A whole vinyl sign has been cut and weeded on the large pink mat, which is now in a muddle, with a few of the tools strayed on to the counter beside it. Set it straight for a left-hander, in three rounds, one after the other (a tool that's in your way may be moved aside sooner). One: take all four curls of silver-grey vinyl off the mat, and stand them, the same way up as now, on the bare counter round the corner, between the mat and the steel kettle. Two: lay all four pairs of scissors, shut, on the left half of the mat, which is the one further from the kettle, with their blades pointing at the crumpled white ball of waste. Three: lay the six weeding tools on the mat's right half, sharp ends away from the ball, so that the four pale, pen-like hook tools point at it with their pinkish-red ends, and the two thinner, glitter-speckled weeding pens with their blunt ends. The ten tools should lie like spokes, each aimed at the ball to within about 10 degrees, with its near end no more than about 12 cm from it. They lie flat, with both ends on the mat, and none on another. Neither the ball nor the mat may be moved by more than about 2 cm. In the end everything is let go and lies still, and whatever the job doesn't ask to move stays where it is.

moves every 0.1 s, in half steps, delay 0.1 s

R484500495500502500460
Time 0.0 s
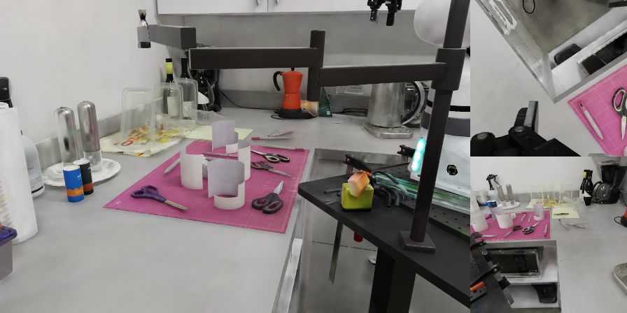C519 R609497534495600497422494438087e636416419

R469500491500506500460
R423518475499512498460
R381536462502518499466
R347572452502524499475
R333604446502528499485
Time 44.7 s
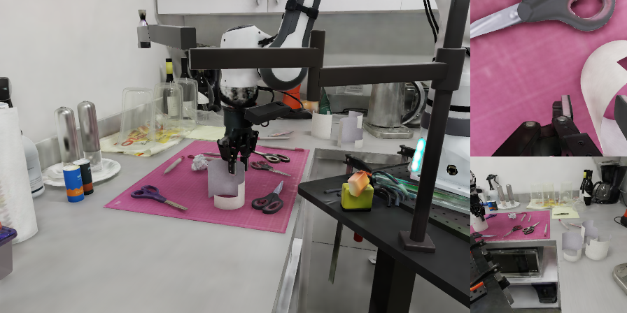C519 R503584468500600500433500426037e571428463

R501498502500500500463
R500498500500500500473
R500498500500500500483
R500498500500500500492
R502486504
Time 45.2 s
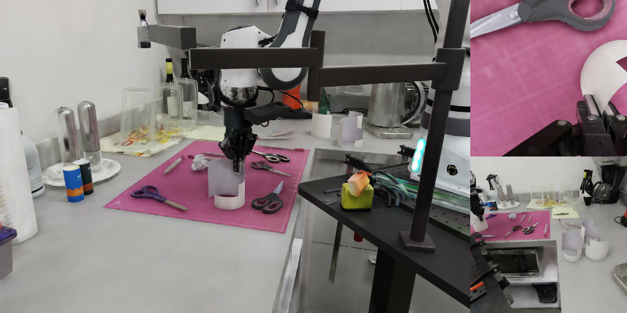C519 R503584468500600500433500426004e572428463

R503474505
R514452533500502500500
R529434559499504498496
R551438600496506497496
R569448627496508497496
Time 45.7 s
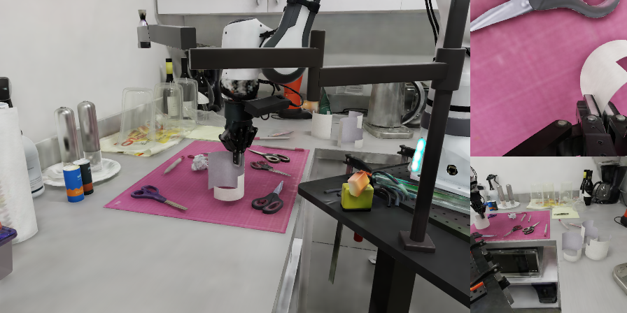C519 R504577476499600501431500428004e576425464

R578466642496508497496
R583482642496508497496
R583492642496506495496
R580496641494506496496
R579498639495506498496
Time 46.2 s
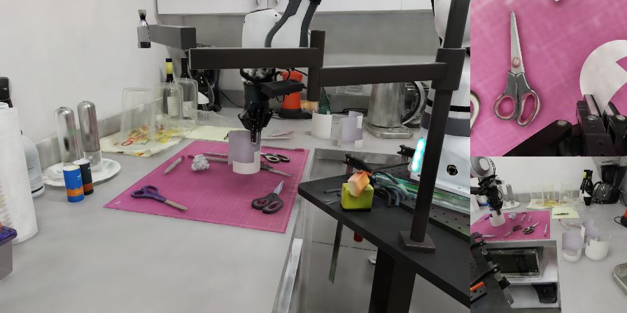C519 R519574506499600502426501433004e586422471

R576498641495508498496
R574498642495508498496
R572498643495508498496
R572502643495506498496
R574508642493506499496
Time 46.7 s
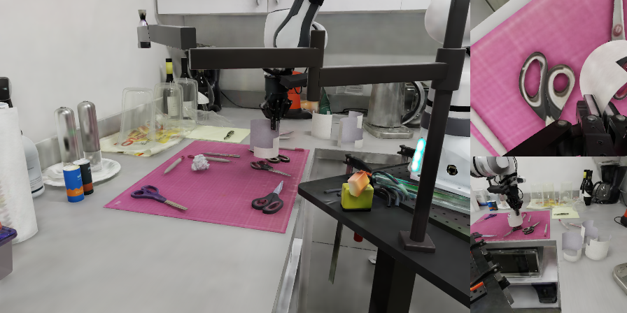C519 R536572534500600503421502439004e592423479

R576512641493506499496
R578516642491508500496
R582516640492508502496
R584516639492508502496
R590516634492506502496
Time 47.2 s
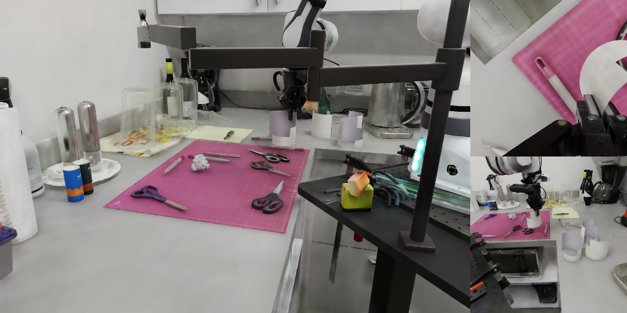C519 R555571561501600503417502445004e597426488

R595516630492506502496
R603518623492506502496
R607520619492506502496
R614532605493506504496
R619542593493506504496
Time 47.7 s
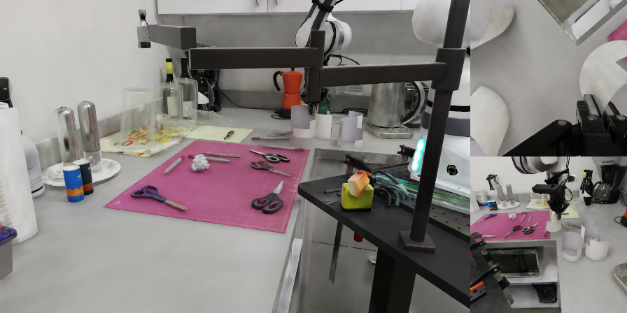C519 R578572583502600503413503450004e603431497

R600556567493506504496
R579562548494504505496
R538560528494500505496
R510556520495498504496
R492544515498498505496
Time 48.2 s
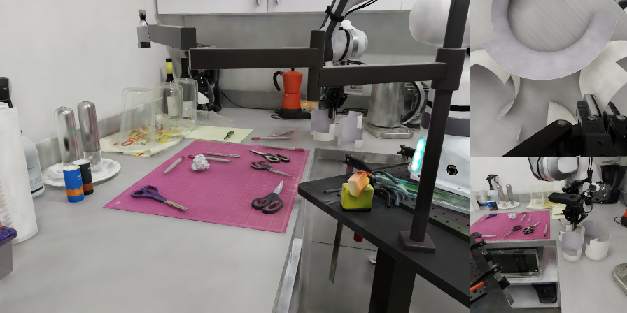C519 R595579590502600500411502454004e608436504

R485536514498496505496
R486526513498496505496
R486520513498498505496
R486516513498498505496
R486514512498498505496
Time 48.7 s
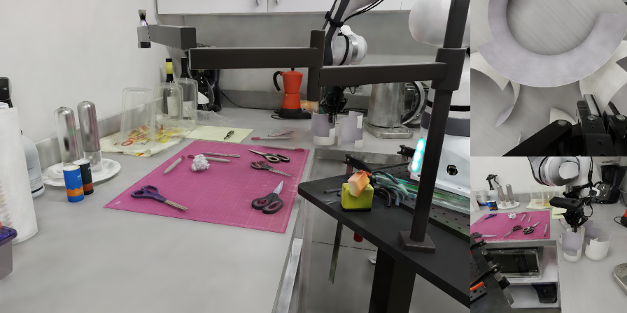C519 R595582591503600500411502454004e608439506

R487514511498498505496
R487514511498498505496
R488514508
R492512506
R495506503
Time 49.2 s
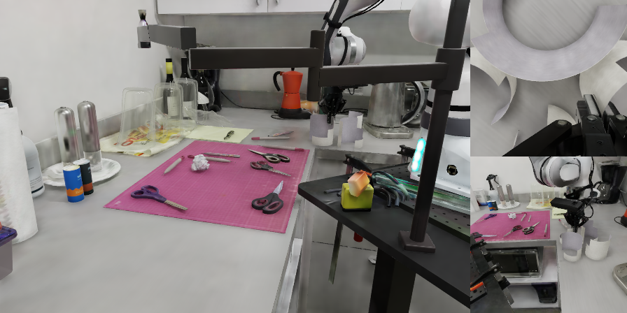C519 R594584592501600500412500453004e608440507

hold
hold
R501498497
R503498496
R503498496
R503498496
R503498496
R503498496
R503498496
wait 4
R499496498500498500528
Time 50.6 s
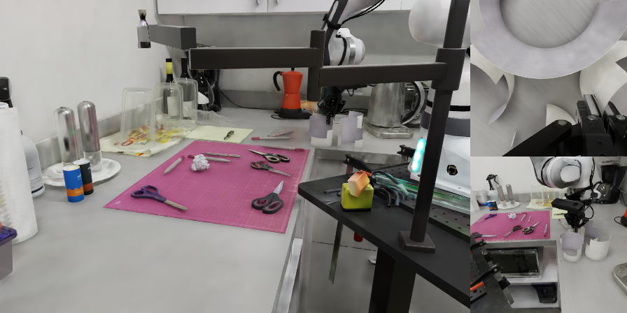C519 R593584593500600499412500453004e608441508

R499496498500498500528
R499484498500500500527
R499474498500500500517
R496438497500500500508
R493408495
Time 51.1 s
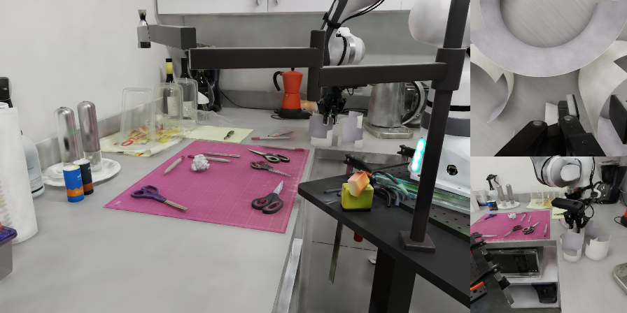C519 R593582593500600499412500453032e608439506

R463386474502496499500
R432374451502494499500
R395396422502490499510
R372422402502488499510
R360456392501490497507
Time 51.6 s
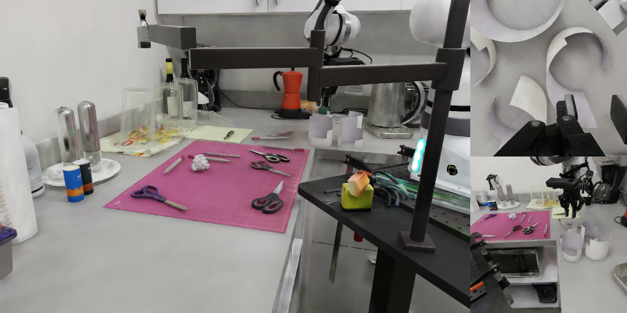C519 R579563587498600499415498447042e606430496

R361482390503490496500
R364504395502490495500
R368516402505490496500
R368548409505490496500
R367574414507490496500
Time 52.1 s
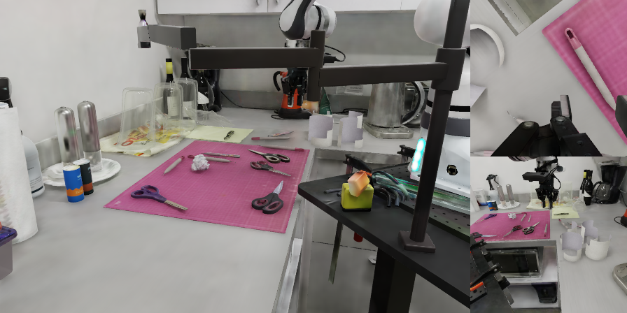C519 R549562565499600496421497439042e597426489

R368602422507490496500
R369620428508490498500
R396608451506492499500
R420586473506496499500
R453552501506500499500
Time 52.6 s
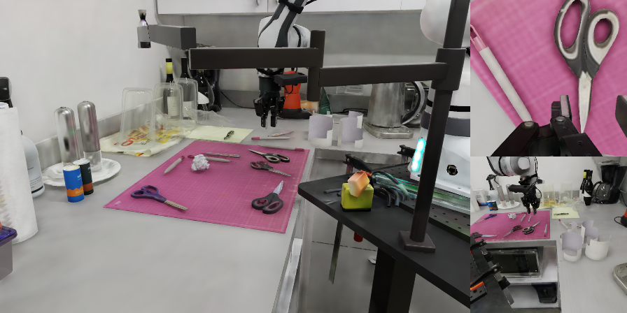C519 R527579548500600496426497432042e587432490

R475528517507502501500
R487512524509504500500
R493508521509504500500
R494508519508504498500
R495510518506502499500
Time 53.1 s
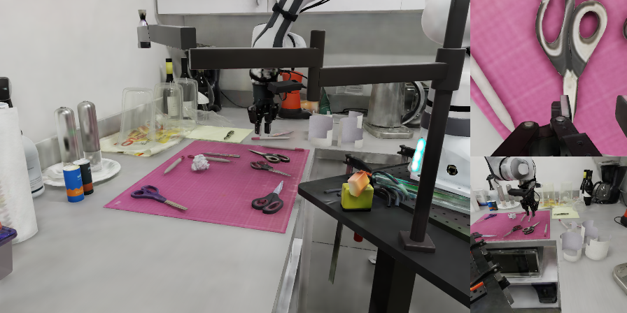C519 R525581549500600497426498432042e584435492

R495510513
R495508509
R495506504
R496502502
hold
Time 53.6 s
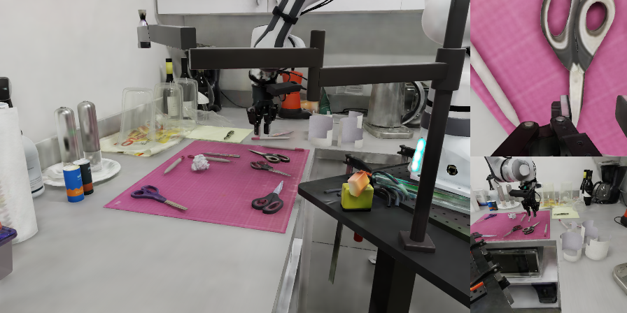C519 R524582550500600499426499433042e583436492

hold
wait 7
R504514503
R504530507500502500500
R504552509
R501566511
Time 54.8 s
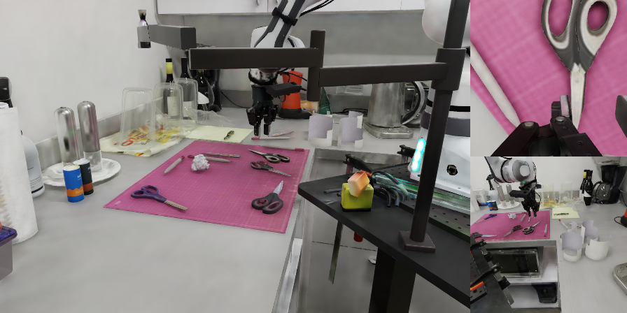C519 R525584551500600499426500433042e582438493

R496568511
R494550510
R491542509
R491534509
R493532508
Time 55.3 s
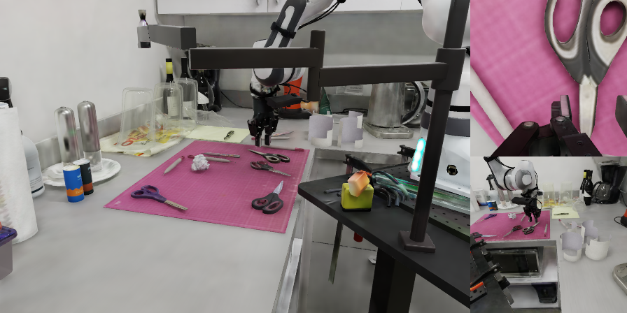C519 R525593551500600499425499433042e580443497

R494530505
R494528505
R494522505
R494520505
R495522507
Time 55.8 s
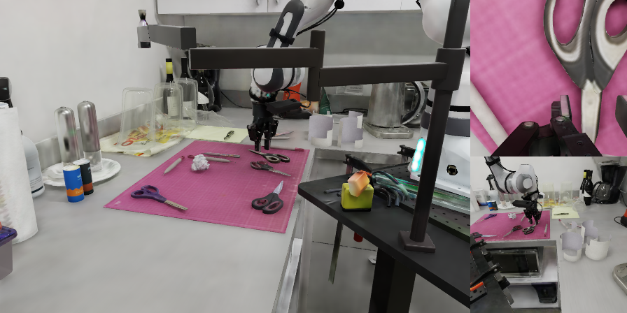C519 R525597551500600499425499433042e578446498

R494522505
R495520504
R495514504
R495510504
R495506504
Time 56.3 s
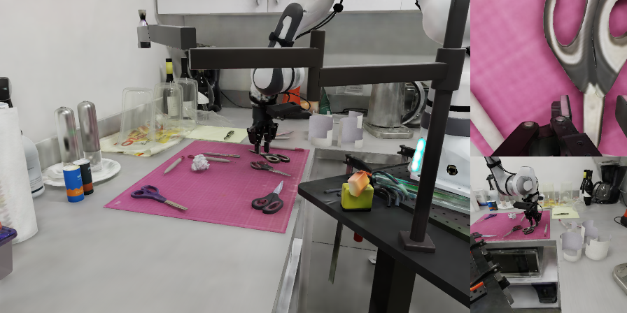C519 R525599551500600499426499433042e577447499

R495506504
R495506504
R497506504
R496504502
R498502501
hold
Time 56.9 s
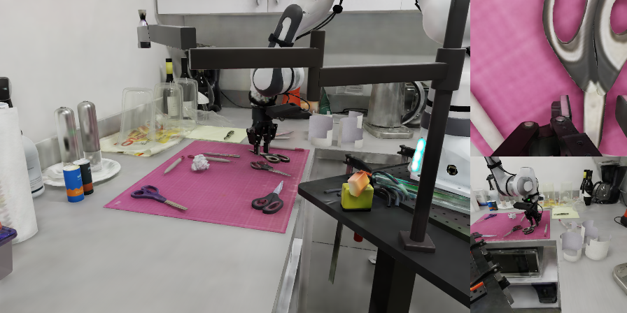C519 R525600552500600499425500433042e577448499

hold
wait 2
R500500500500502500460
R500500500500502500460
R500500500500500500461
R500500500500500500471
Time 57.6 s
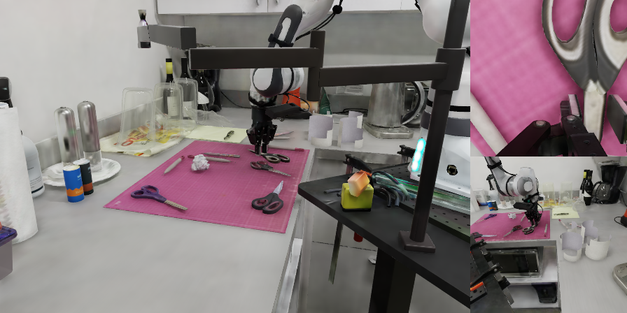C519 R525600552500600500425500434019e577448499

R500500500500500500481
R500500500500500500483
R500488500500500500483
R500478500500500500483
R497454490
R494432478
R483428437
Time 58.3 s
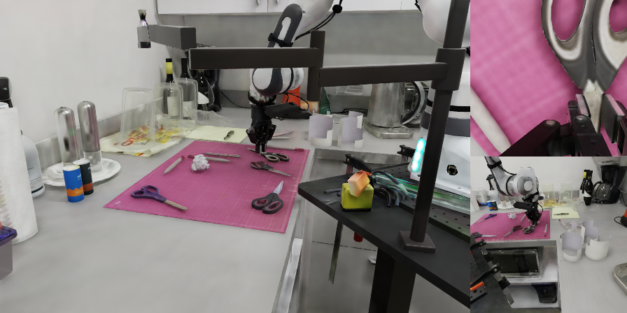C519 R523598553499600501425500434017e576446497

R476434396
R466452354
R459466331
R458476324
R458480327
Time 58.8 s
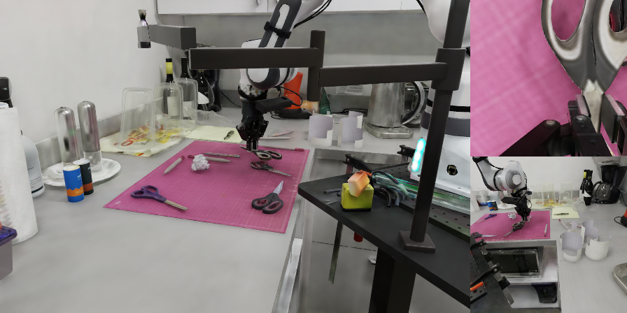C519 R513592531500600500425500433017e573440488

R461480334
R461480339
R462490345
R463500351
R473514377
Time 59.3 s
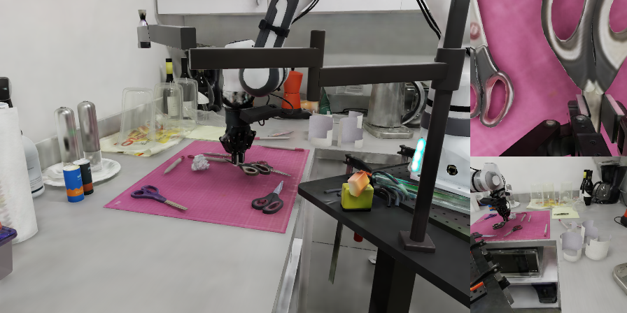C519 R501593500500600500425500433017e566438475

R481526402
R494534447
R503538479
R508532498
R505524506
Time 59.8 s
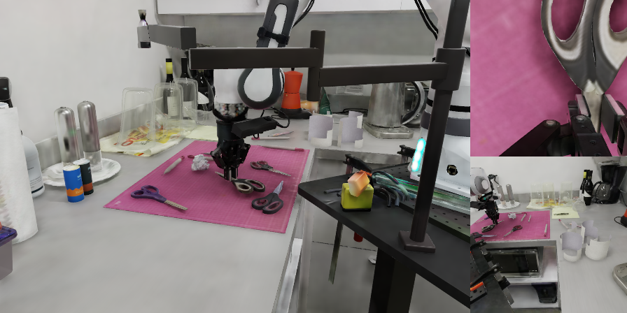C519 R499598487500600500425500433017e561440469

R501514506
R499506503
hold
hold
hold
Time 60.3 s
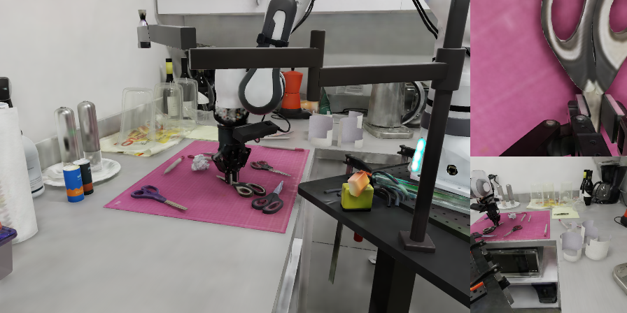C519 R499600488500600500425500434017e560442469

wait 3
R500498500500498500517
R500498500500498500517
R500486500500498500517
R500476500500498500516
R513444491500512500507
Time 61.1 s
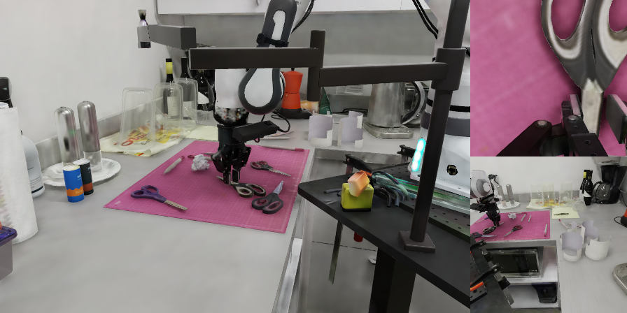C519 R498599488500600500425500434034e561440469

R527414482499524498500
R564398462499556498500
R595390440498582496500
R623412424498602496500
R638436414496612497500
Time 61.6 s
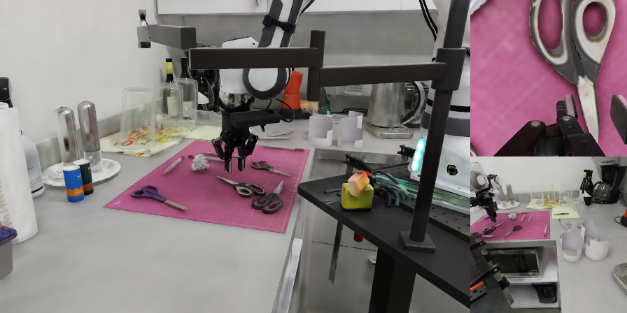C519 R504587484499600501407499464034e567432463

R641460415496616497500
R636474422497614499500
R610480442500592500500
R584482457501570502500
R552482474501542502500
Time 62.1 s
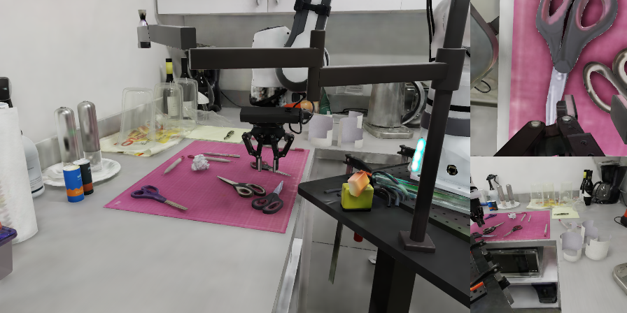C519 R524584470501600500404501527034e576423453

R531484487499524503500
R520484495498514501500
R514486497498508501500
R513488496
R513488494
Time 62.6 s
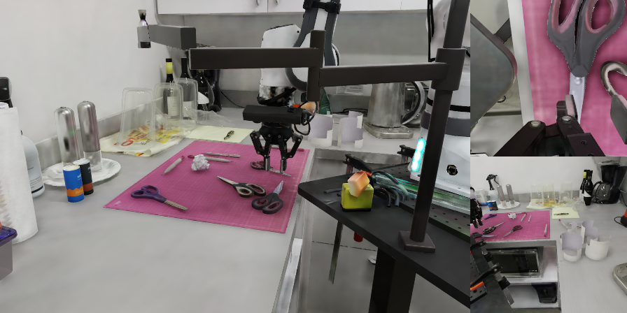C519 R527583470500600501407500536034e578421451

R513490494
R508492494
R505494496
hold
hold
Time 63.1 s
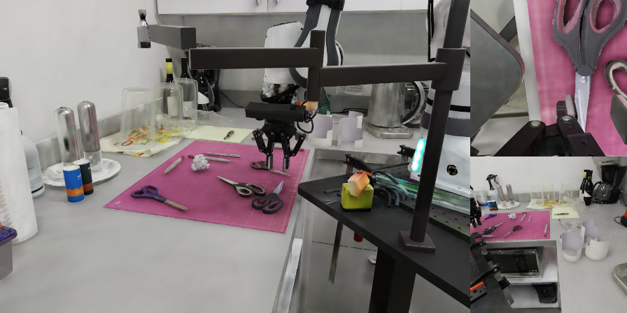C519 R528582469500600500407500537034e580420451

hold
hold
hold
hold
hold
hold
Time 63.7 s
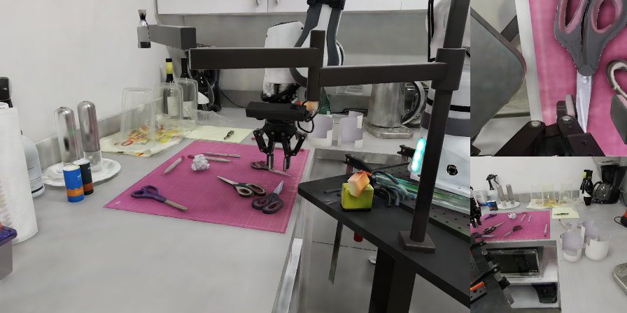C519 R529582469500600500407500538034e580420451

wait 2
R495518504
R495534507500502500500
R495556509
R492572511
R492576511
R491560509
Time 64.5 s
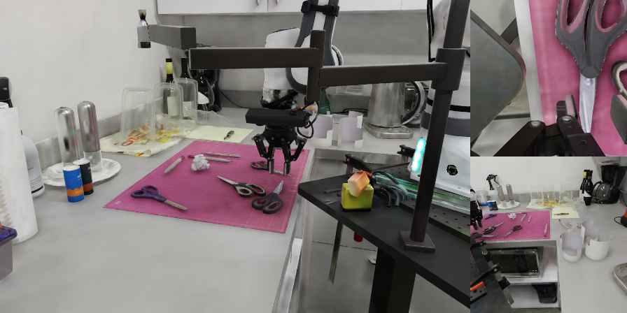C519 R529588469501600500408501538034e575423452

R489554505
R487546502
R489542501
R489538501
R491536500
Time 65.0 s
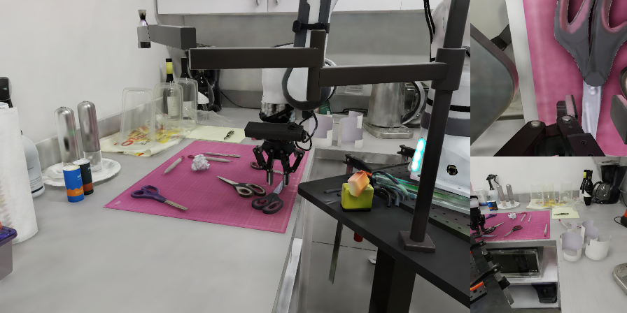C519 R529594470502600500408502538034e568429455

R491528500
R491528500
R491528500
R491528500
R493524499
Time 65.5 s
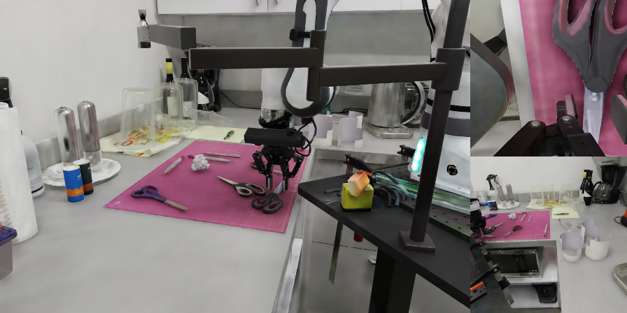C519 R529598470502600500408502538034e565431456

R493520499
R493516499
R493512499
R493512499
R493510499
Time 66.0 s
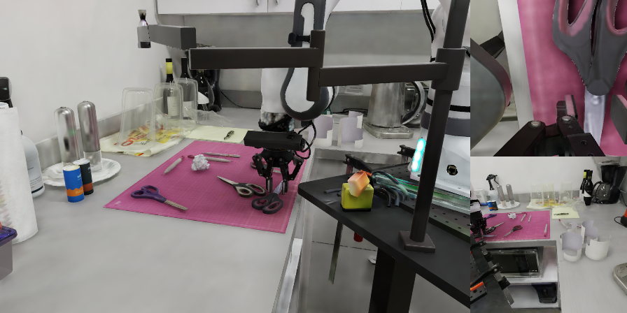C519 R528599470502600500408501538034e564433457

R495510498
R497508499
R497504499
hold
hold
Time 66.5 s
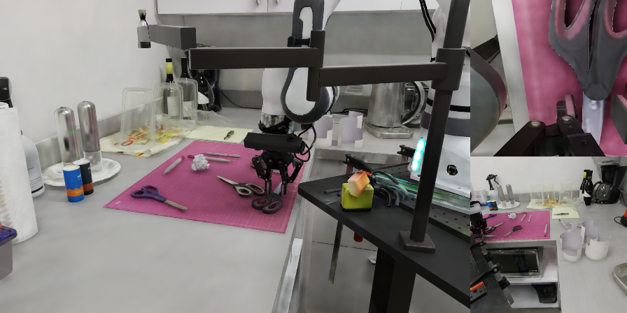C519 R528600470500600500408500538034e563434458

hold
hold
hold
R502500499500502500466
R502500499500502500466
R500500500500502500469
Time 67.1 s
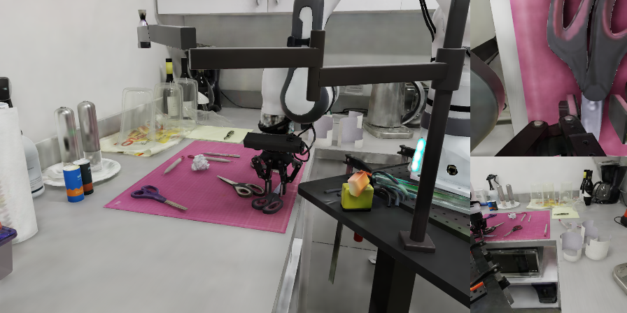C519 R528600470500600500408500539021e563434458

R502500499500500500478
R503496501500500500482
R503496501500500500482
R500484500500500500482
R497470499500498500490
R465446502500484500490
R436424502500470500490
R394424503501450497490
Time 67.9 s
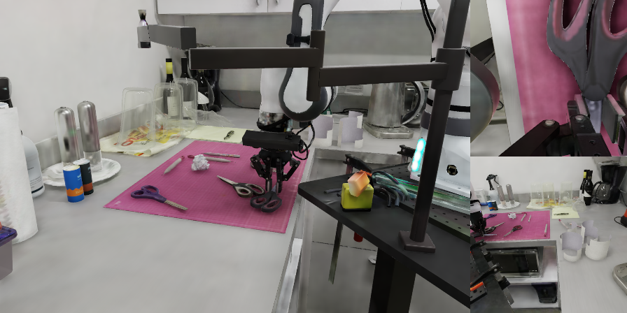C519 R524597470499600500406499533018e564433457

R366434503501436497490
R351464506501428497490
R348494512503426496490
R370528517502434495490
R389554514504442494490
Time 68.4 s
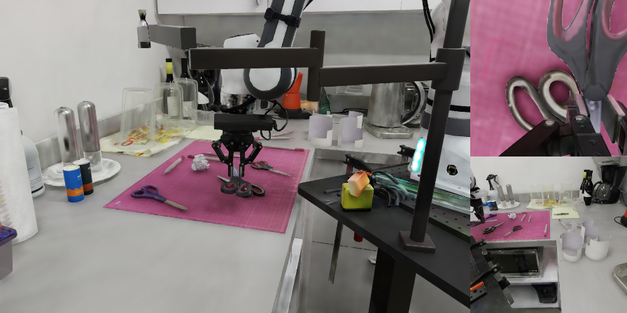C519 R496588470497600499400497492018e564433454

R428564513504462494490
R461562510502478495490
R485548510502488495490
R493532508502492495490
R495514509503494496490
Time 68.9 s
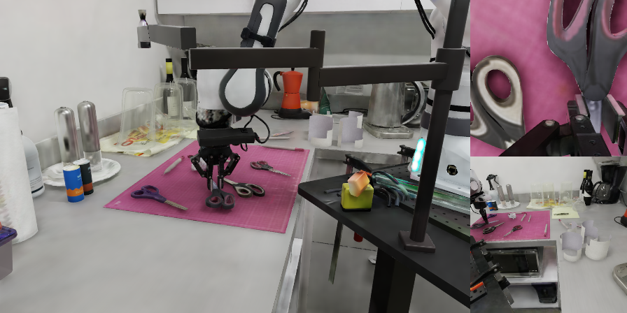C519 R488598471499600499403499477018e555442456

R496504506
R499500507
R499498507
R501498506
R501498506
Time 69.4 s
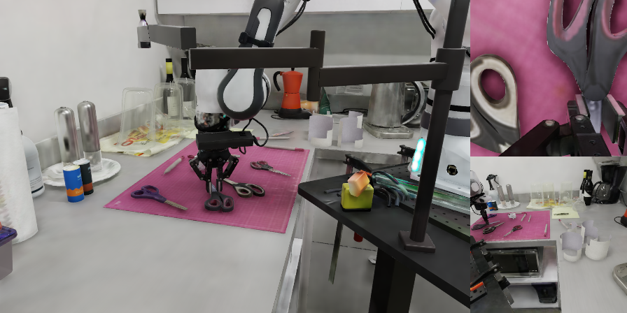C519 R487599471499600499403499475018e554444457

R503500505
R504500505
hold
hold
hold
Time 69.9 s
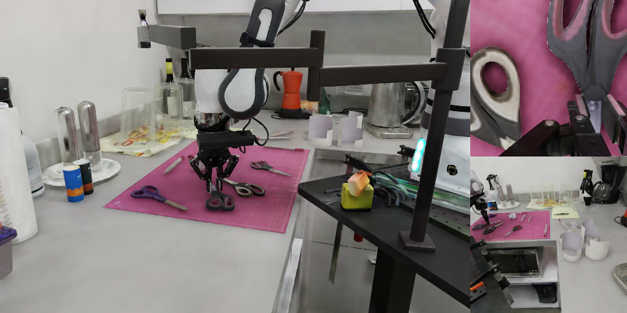C519 R487599472500600500404500474018e554444457

hold
hold
hold
R499498498500500500517
R499498498500500500517
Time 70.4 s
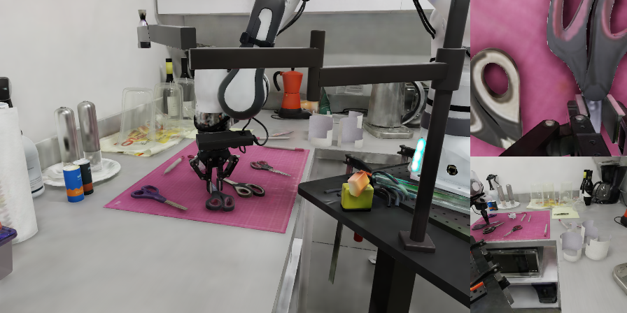C519 R487599472500600500403500475018e554444457

R499488498500500500517
R499480498500500500510
R491452495500496500500
R481426494500490500500
R448406485500474500500
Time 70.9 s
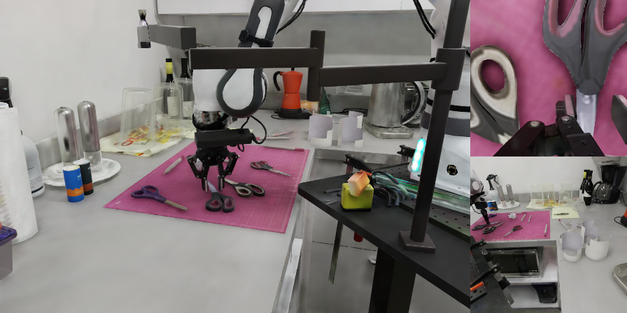C519 R485596472500600500404500474035e555442457

R420398477500458500500
R391418469498442501511
R374444466498432501511
R371476468497432499508
R371500472497434499500
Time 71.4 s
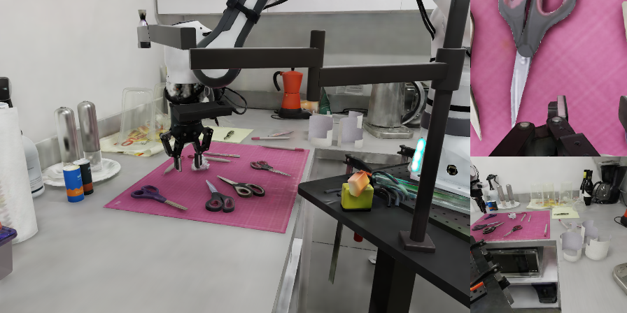C519 R467579466500600501417500445046e557441456

R394518483497448499500
R417526490497460499500
R447526497497474499500
R468520498497482499500
R483512497498488501500
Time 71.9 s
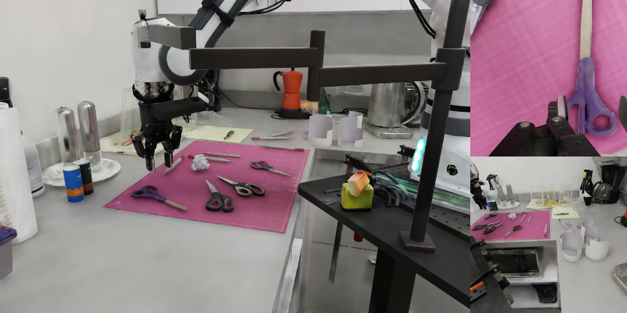C519 R453581464500600501430501428046e551448456

R489508496496490502500
R493504495496492502500
R496504495496492502500
R496506495
R496506497
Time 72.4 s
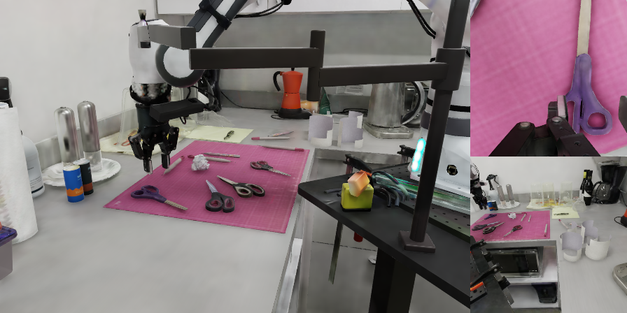C519 R452581464500600501433500426046e550450457

R496504497
R496502497
hold
hold
hold
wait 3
